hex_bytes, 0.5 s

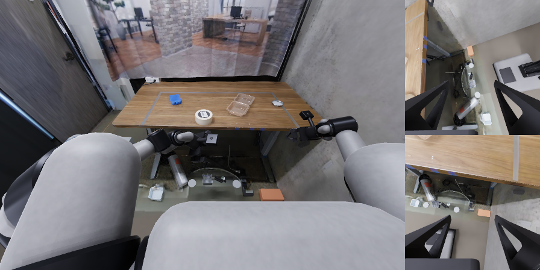R 502 494 480, -6 81 58, 99 -2 13, 89. L 38 465 350, 68 73 6, -22 28 -94, 89. Base. Camera 574, 0 71 70, 100 0 0

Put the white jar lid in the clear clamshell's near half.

8148797948197DC7F601D90585284D7088498FC029800800800
